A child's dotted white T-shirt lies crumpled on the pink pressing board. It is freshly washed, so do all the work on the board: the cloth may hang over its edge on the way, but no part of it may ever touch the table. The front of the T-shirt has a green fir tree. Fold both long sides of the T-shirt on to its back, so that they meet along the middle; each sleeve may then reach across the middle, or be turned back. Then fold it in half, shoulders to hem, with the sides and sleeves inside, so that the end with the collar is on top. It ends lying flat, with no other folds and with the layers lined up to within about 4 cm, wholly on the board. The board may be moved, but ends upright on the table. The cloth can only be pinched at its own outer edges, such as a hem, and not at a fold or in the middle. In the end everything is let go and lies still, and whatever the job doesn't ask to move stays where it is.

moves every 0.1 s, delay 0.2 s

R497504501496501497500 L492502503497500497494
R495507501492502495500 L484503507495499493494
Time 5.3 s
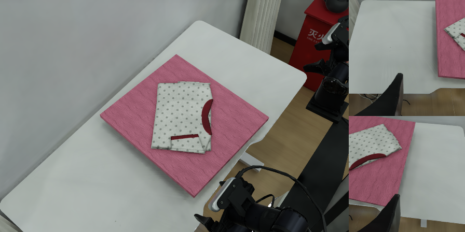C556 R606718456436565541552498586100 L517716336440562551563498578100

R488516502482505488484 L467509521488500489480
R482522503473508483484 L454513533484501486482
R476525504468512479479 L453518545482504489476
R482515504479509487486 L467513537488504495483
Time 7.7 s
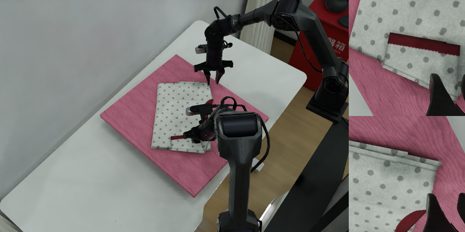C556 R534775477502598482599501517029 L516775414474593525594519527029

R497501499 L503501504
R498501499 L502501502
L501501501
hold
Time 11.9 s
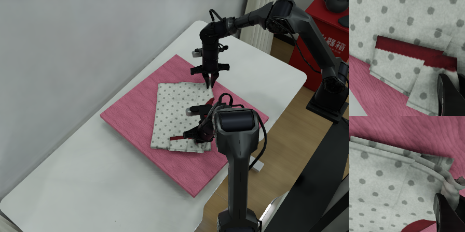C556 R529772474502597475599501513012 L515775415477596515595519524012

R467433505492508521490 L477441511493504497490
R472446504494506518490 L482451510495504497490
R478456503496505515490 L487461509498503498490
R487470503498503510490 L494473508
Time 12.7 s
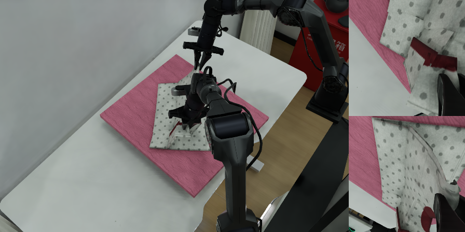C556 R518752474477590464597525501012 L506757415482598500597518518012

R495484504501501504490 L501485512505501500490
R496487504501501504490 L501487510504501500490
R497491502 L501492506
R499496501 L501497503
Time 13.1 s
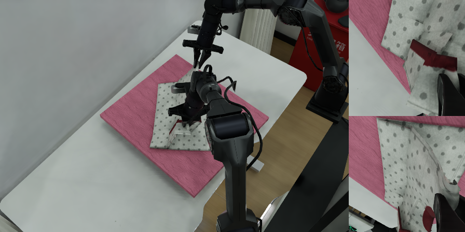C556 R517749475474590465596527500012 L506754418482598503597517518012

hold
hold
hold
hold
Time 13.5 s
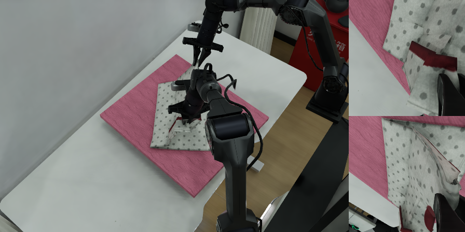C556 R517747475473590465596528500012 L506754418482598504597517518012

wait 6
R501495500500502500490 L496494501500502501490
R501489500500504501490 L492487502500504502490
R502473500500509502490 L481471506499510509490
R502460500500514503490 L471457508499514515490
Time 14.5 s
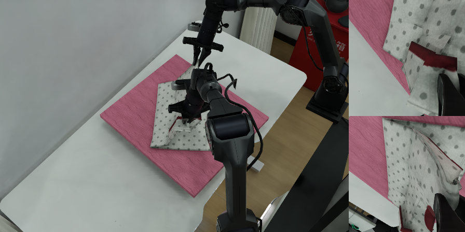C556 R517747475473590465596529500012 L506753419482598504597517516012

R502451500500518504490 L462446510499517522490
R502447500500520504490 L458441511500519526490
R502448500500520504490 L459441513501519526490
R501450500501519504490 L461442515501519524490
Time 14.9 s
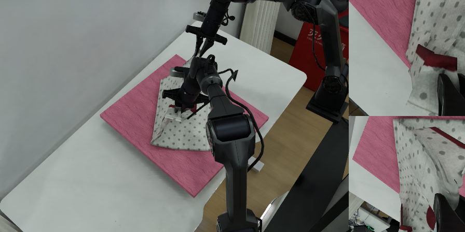C556 R517730475463588471593534484012 L496737423465593509594535499012

R500453500502518504490 L464445517502518519490
R498454500503518504490 L465447519502517516490
R496455500503517505490 L466450518503516513490
R496456501504516506490 L466453517502515512490
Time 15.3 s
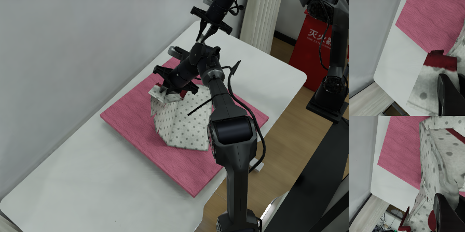C556 R518714475454587481586539466012 L486720430450584521582554480012

R495458502504514507490 L468457515502513512490
R495458502505513508490 L471460516503513511490
R493457504506511509490 L477462515504510511490
R492454505507509510490 L480461515505508512490
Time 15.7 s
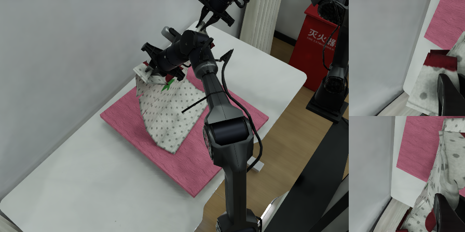C556 R517702475447584491578544455012 L477705434445577531572563471012

R491451507508506512490 L484458513506504514490
R491450507509503512490 L485456511507502516490
R491451507509502512490 L487455510507501517490
R492452507509501512490 L489456510507501516490
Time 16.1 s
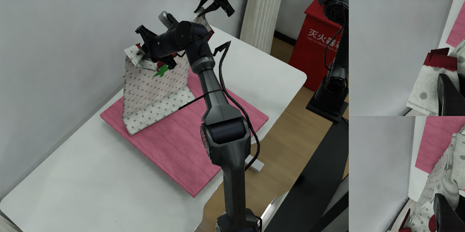C556 R515686477437577502568557453012 L471690439438567540560574470012

R494463505507501509490 L491465509505501513490
R496473504506501507490 L493475508504500510490
R497486502504500504490 L495487506502500506490
R498493501 L496496504500500504490
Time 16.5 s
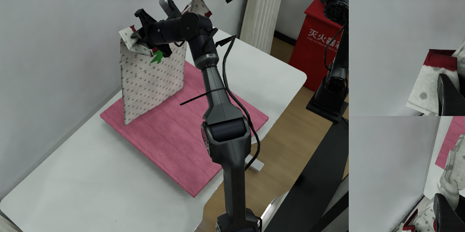C556 R513673479428569509560568458012 L469677441430555545549583475012

R498495501 L496500503
R498495500 L497501503
R497495500 L497500502
R497495501 L497500502
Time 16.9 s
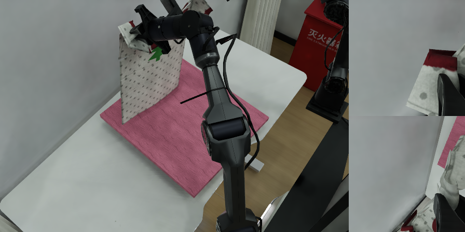C556 R513673479428569509560568458012 L469676442429554546548584475012

R498496501 L497500501
R498497501 L498500501
R499498500
hold
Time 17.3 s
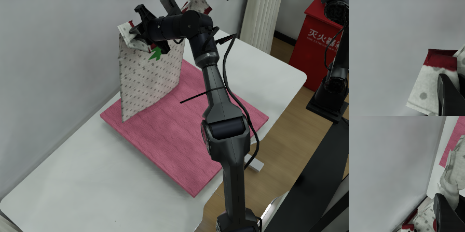C556 R512672479427568510559569459012 L468676442428553545547585475012

hold
hold
hold
hold
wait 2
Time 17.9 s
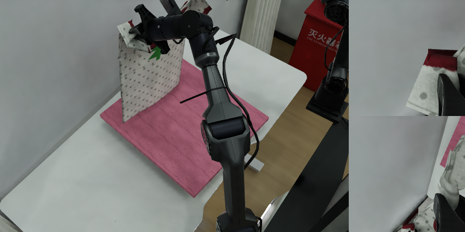C556 R512671479427567510559570459012 L468676442428553545546585475012

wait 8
R493499507 L494502507502500503490
R486499514501500502490 L487503514504500507490
R470500531505500507490 L471507531508500516490
R457502546508500511490 L457511545511500523490
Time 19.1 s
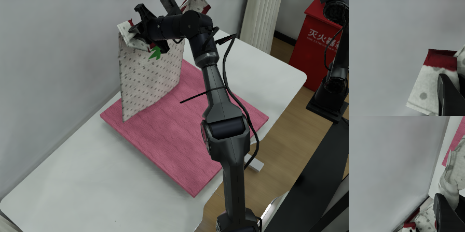C556 R510669480425565511557572461012 L467676444427550547544587477012

R446500557512500518490 L450514554513500528490
R443498559515500522490 L447514556514500530490
R464507538509500514490 L468519535509500517490
R486515517503501505490 L489523512502500502490
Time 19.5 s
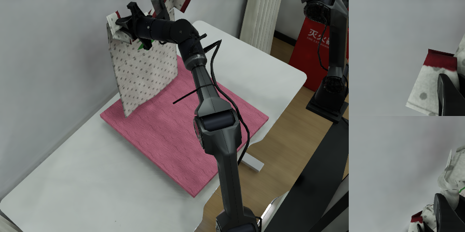C556 R494670496416551518545584471012 L452683461417521551517598488012

R515531489493500491490 L516529484495499486490
R534542471486500482490 L534534467490499476490
R546552461481501476490 L545542457488499470490
R550559457479501472490 L549546454487498468490
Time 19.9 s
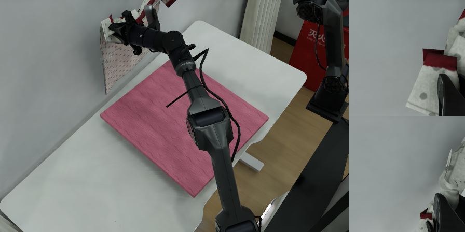C556 R494679498418554517547582469012 L453696462419529551523596483012

R550566459478501470490 L548552455485498468490
R550571461477501469490 L547557457484498468490
R550573463479501472490 L547559459484499468490
R550573463482501476490 L548559460484499469490
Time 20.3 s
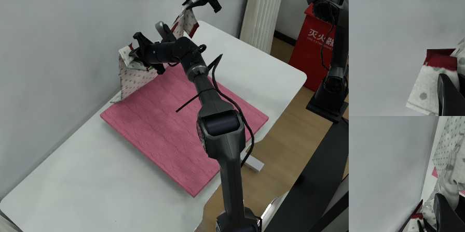C556 R508695486435576505566560455012 L466710449432559544552581472012

R547569464488501484490 L546556462488500476490
R544565464492501492490 L544553463491500483490
R531548473496501498490 L534539472496500491490
R521534481 L526525483500500495490
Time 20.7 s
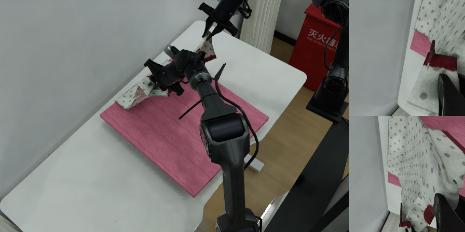C556 R527721473457590491578532446012 L482733434455584529575554460012

R511517489 L515509492502499498490
R505508494 L507498497
R503504496 L503494499
R503503496 L502494499
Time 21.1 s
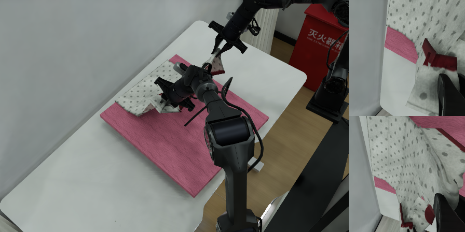C556 R532728469456589491577533446012 L489741430458586528577550461012

R504504496 L502495499
R504504495 L502495499
R503503496 L502496499
R502502498 L501498499
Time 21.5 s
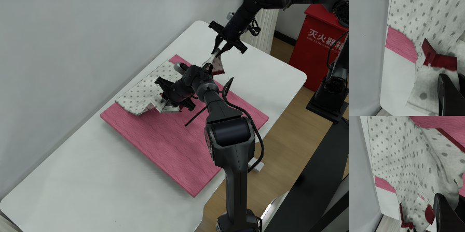C556 R532729469456589491577533446012 L489740430458586529577551461012

R501501499
hold
hold
hold
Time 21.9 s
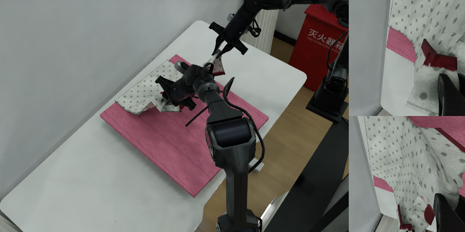C556 R532729469456589490577532445012 L489739430458586529577551461012

R505505497498499497490 L504504496499501497490
R509509494497499495490 L508507494498501495490
R518518488494500491490 L516514489497501490490
R525526484491500487490 L523521486496501485490
R523524486491500488490 L520519487496501486490
R523526484491501487490 L520520486496501485490
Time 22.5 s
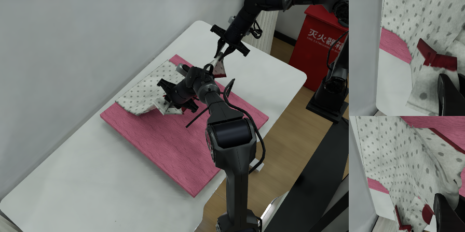C556 R536733466462591486580525445012 L494743427465590527580543459012

R524529482490501486490 L521521484496500484490
R523528483491501487490 L520519485496500485490
R520530479492500489490 L516521482496500484490
R516531475494500491490 L513523479496500483490
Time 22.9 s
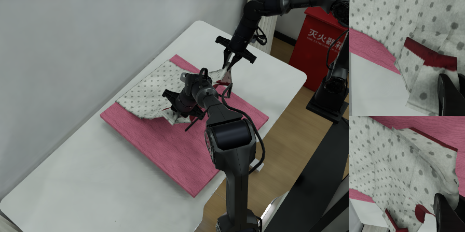C556 R543739461472594478582511444012 L500748422479595522585529457012

R512529476495500493490 L510522480497500484490
R509529476497500496490 L508522478498499485490
R508531474499499498490 L508523477499499486490
R507529476 L508521480499499488490
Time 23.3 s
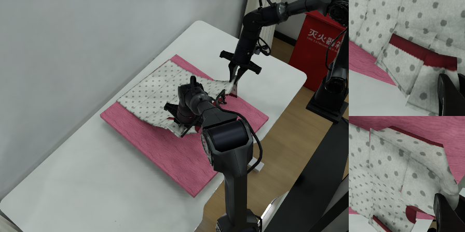C556 R549749452482594471583499445012 L505756413498599516589509456012

R508530476500498499490 L508522480501499491490
R509532476 L508523479502499494490
R509530477 L506522481502499496490
R512532479500498499490 L508523483503498497490
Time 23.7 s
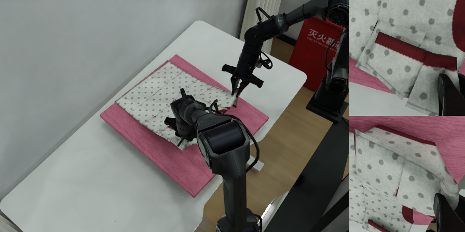C556 R551758444482594471584500446012 L508764405509598515590499456012

R515534481500497499490 L510523486504498497490
R515532484500496499490 L510522488504498498490
R513529487500497499490 L509520490503498498490
R511525490 L507517492502497498490
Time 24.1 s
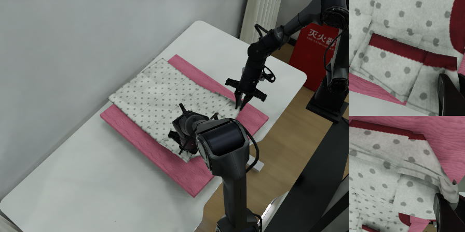C556 R556767437483594470586499449012 L512771399512598518590497457012

R510522491500498499490 L506516493501497498490
R510521494 L506515493501498498490
R509519497 L505515494
R507516499502499498490 L504514494500499498490
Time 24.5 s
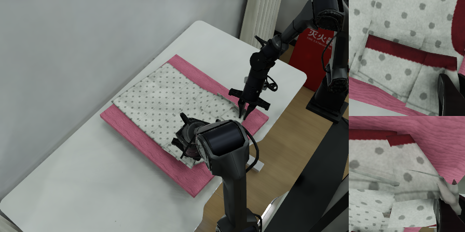C556 R558773433484593468587499452012 L514774397513597521591497459012

R506514499 L503512495
R506512498 L503512495499498498490
R508512497 L503512494499498498490
R508512497 L503512494499498498490
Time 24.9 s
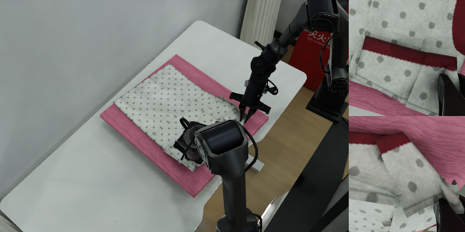C556 R559776433484594470588499452012 L516777396514597522591497459012

R507511498500499499490 L502510494
R506508499 L501508496
R505506500 L500507496
R505505501 L500507496
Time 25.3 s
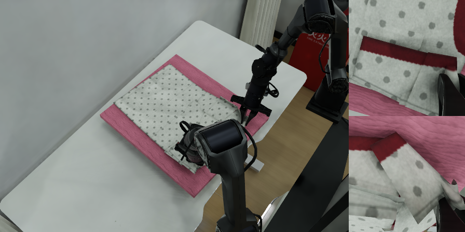C556 R560778431484594469588500453012 L517778395515596523591496459012

R505505501 L500507496
R505505501 L500507497
R504504501 L500505497
R502503501 L499503498
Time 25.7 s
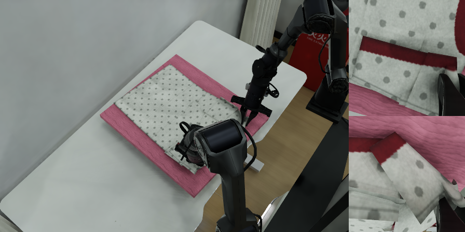C556 R560779431484594469588500453012 L517779395515596523591496460012

hold
hold
hold
hold
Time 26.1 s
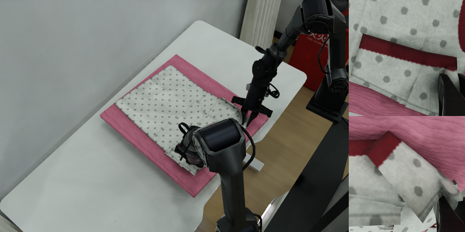C556 R561780432485594470588499453012 L517780394515596522592495460012

hold
hold
hold
hold
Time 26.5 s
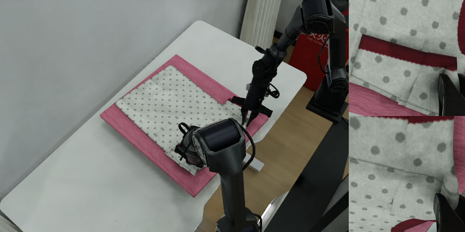C556 R561780432485594470588499453012 L517780394515596522592495460012

hold
hold
hold
hold
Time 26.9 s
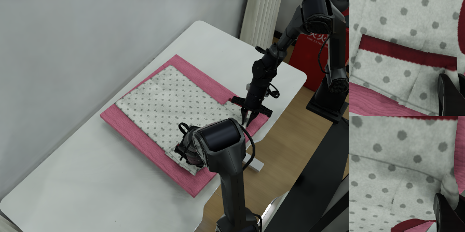C556 R561780432485594470588499453012 L517780394515596522592495460012

R502500498500500499521 L502500498500500500522
R504500496500500500521 L504499497500500500522
R504493497503497501515 L504496497499497499516
R502487498505494502500 L503491499498493499500
R496475504512486506500 L502482501496484498500
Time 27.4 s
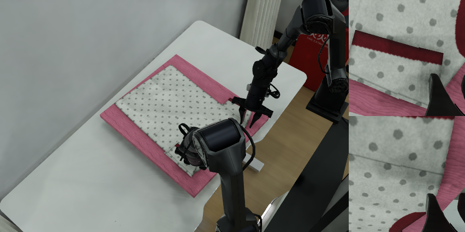C556 R562780431486594470589498453030 L517780393515597521592494461031

R493467509518479508500 L502474502493478497500
R481472523522474509500 L499472506492472497500
R469480535524471509500 L495474510491469497500
R460489544524469507500 L490480515491467498500
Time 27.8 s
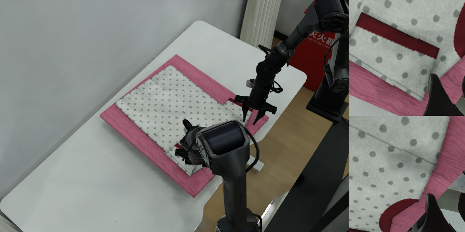C556 R562772433486597482596509474031 L518775393514598517598489484032

R457494549525469506500 L487485519492466499500
R456499553525469503500 L483491522492466500500
R456500554525469501500 L482498523491467499500
R456501554526470499500 L481504523491467500500
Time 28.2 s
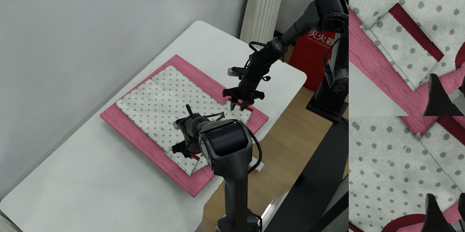C556 R549771447482598502597518514031 L513771399509599513596488524032

R457501553526469498500 L481507523491466500500
R459507550526470497500 L482511520492467501500
R461512548525471496500 L484514518492468502500
R470512537520478496500 L488512513494475502500
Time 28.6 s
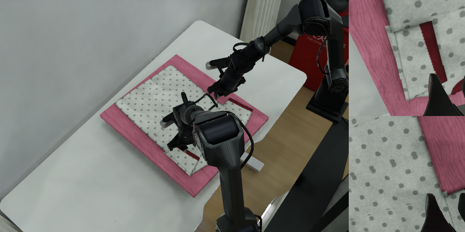C556 R536773463480596522587507549031 L508774406507600506580491560032

R477509528515484497500 L491508510496482502500
R485502517509492499500 L496503506498491502500
R490498510505497501500 L498499504499496501500
R493495506 L499497502
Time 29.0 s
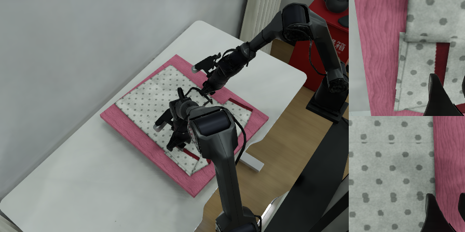C556 R529779472479592534573492568031 L504778409504600501563496577032

R494495505 L499497502
R494495504 L499497502
R495495504 L499497502
R496496504 L500497502
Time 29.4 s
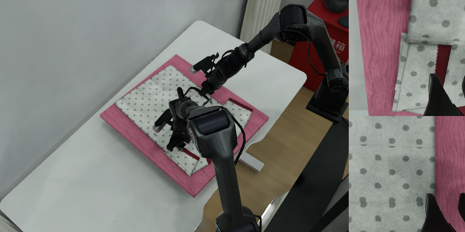C556 R529779473479591534572491568031 L504778409504600501562496578032

R497497503 L500498501
R498498502
R499498501
hold
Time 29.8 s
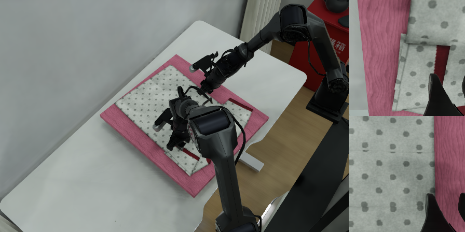C556 R527778473478591535573491568031 L504778410504600501562497578032

hold
R498506500499500501500 L500506501
R497511499498500502500 L499511501
R496515498497500503500 L499514501
R496514497497499503500 L499513501
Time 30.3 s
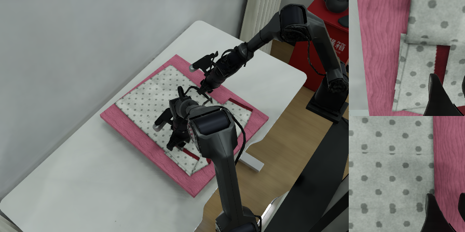C556 R528778474478591536573491567031 L504778409504600500563497578032

R497512497498499502500 L499512502
R499511497 L499511501
R500511497 L499512501
R501510497 L499512500
